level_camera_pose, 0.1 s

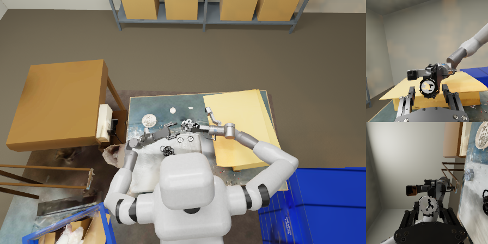R -18 1050 508, -99 -2 10, -2 100 6, 37. L -60 1048 497, 92 -34 21, 25 7 -97, 55. Camera 1268, -2 89 46, 100 2 0
R496762377401498510498600506037 L485762374592466521525507403055

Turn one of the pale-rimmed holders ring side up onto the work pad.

R496762377401497510498600507026 L486762375592466521525508404054
